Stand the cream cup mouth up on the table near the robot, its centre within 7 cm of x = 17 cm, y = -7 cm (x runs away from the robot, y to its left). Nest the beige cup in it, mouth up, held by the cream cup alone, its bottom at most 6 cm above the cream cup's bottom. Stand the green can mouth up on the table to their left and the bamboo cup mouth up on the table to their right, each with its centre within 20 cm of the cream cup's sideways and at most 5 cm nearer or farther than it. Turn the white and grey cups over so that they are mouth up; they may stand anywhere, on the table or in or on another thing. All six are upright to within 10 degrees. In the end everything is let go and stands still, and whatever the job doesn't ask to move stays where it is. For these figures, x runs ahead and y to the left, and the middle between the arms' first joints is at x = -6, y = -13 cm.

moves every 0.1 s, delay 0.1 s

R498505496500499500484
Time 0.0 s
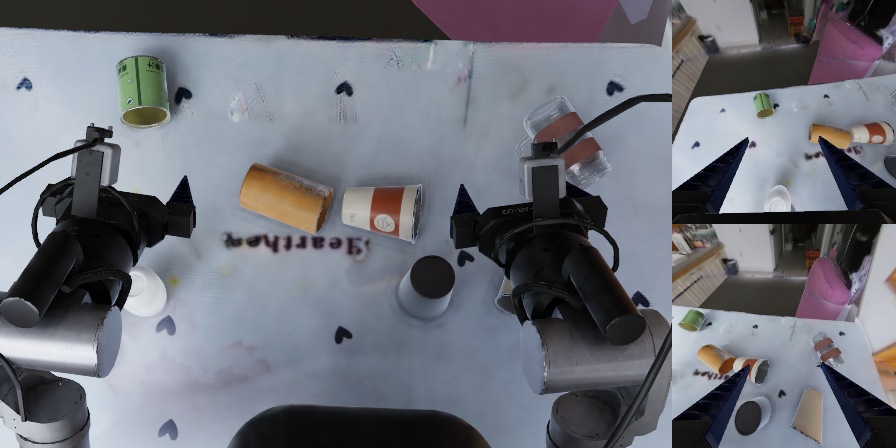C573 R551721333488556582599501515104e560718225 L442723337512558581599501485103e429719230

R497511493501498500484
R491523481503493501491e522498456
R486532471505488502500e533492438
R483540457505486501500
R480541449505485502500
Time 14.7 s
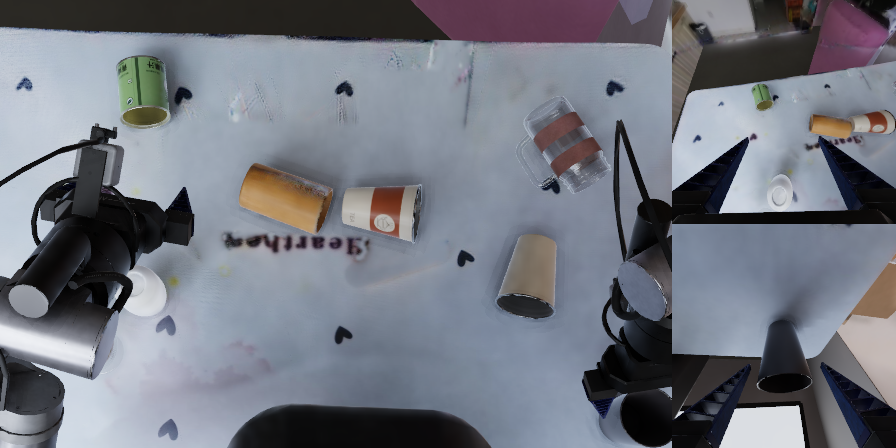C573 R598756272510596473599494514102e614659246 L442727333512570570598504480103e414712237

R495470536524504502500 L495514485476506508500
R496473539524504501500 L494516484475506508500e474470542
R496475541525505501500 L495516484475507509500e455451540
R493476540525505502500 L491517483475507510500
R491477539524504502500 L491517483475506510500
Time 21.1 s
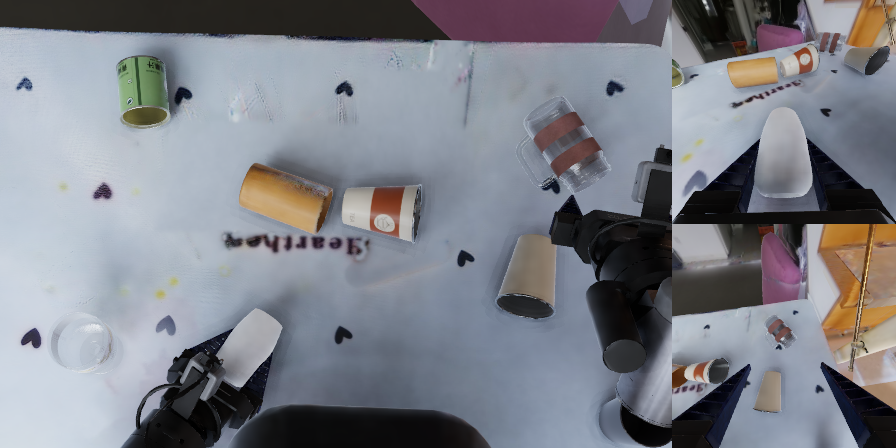C573 R583723326513567573599499483102e618647235 L471774293549539578585500447060e417706188

L497504500
hold
hold
hold
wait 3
L500499500500500500540
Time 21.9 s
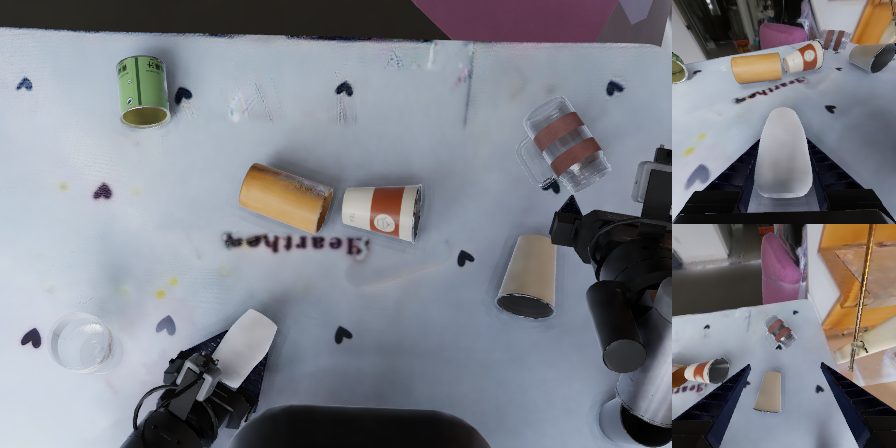C573 R583723326513567573599499483102e618647235 L471775293549540578585500447060e421707187

L500499500500500500540
L500499500500500501539
L500499500500500501519
L501496500499501501505
L501493501
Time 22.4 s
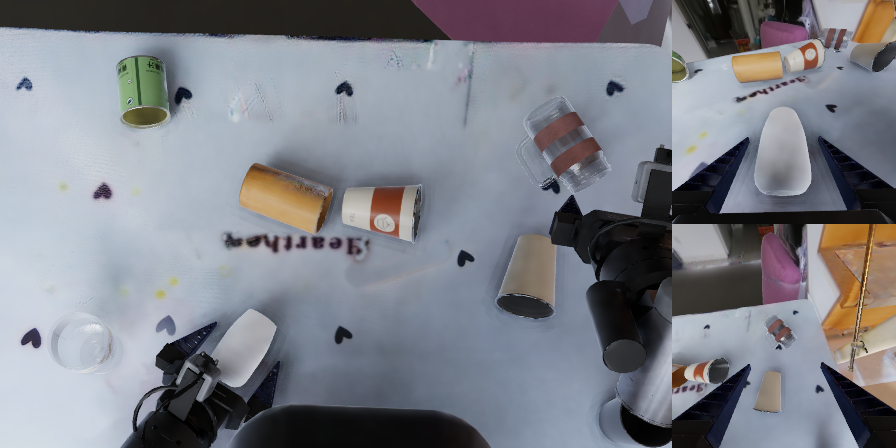C573 R583723326513567573599499483102e618647235 L470775293547541578586499448103e414705191

L510483506498502501500
L504491500494501504500e427481562
L500493495489502508500e437476569
L503489496485502509500
L509479504486503508500
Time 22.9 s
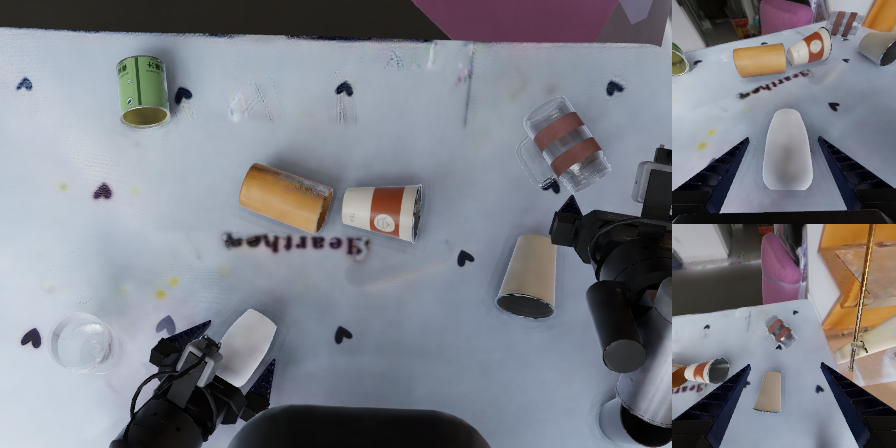C573 R583723326513567573599499483102e618647235 L469772294542557571586500449103e392698216

L511478508484503509500
L510479511483501510500
L514486520482502512500
L515496525479502513500
L514502530480501513500
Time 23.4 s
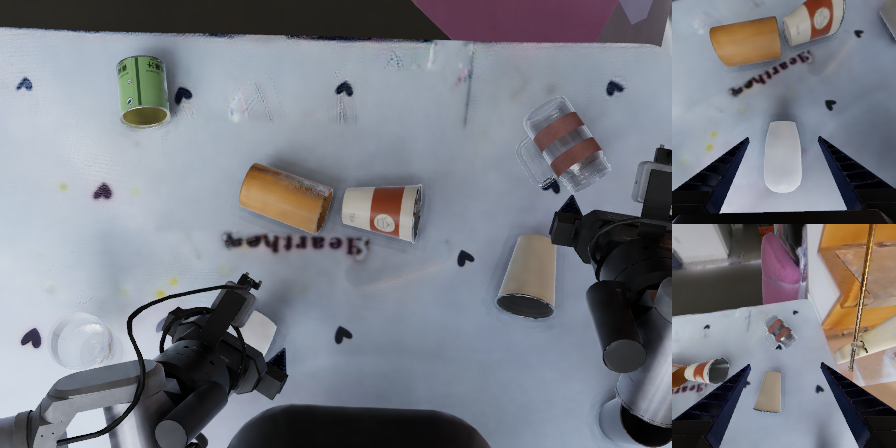C573 R583723326513567573599499483102e618647235 L474767298528586542585499447103e395693249

L511506530480500514500e549501557
L505510519479500514500e550500546
L501509511478499514500
L491510496478499515500
L486509485478499514500
